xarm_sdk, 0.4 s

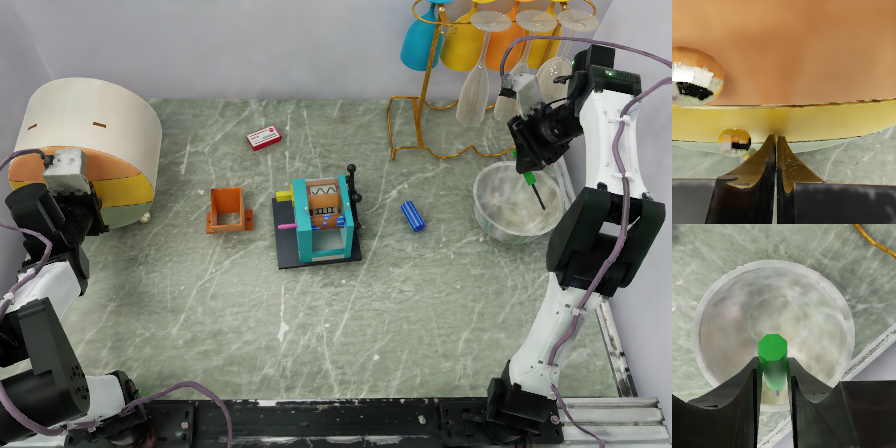R 429 -379 178, 34 32 -88, 69 -72 0, 16. L 370 401 133, 93 4 -35, 4 -100 0, 0. Camera -180 3 960, 52 -4 -85, -2 -100 3
right.set_servo_cartesian([428.7, -379.1, 177.7, 179.9, -28.0, 43.6])
right.set_gripper_position(153)
left.set_servo_cartesian([370.4, 401.0, 133.4, 179.6, -69.3, 2.9])
left.set_gripper_position(0)

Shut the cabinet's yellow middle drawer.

right.set_servo_cartesian([422.2, -357.3, 121.2, 179.2, -15.6, 70.1])
right.set_gripper_position(0)
